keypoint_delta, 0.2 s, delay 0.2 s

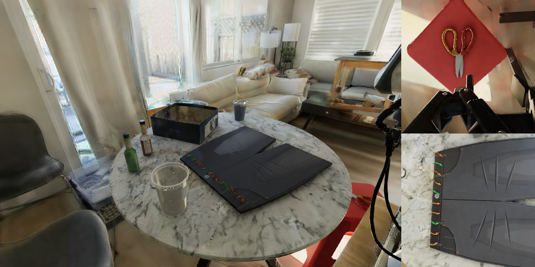R 760 428 674, -2 100 -3, -82 -3 -57, 52. Camera 515, -1 45 89, 100 3 0

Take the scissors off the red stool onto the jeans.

R537556521500497503506502510
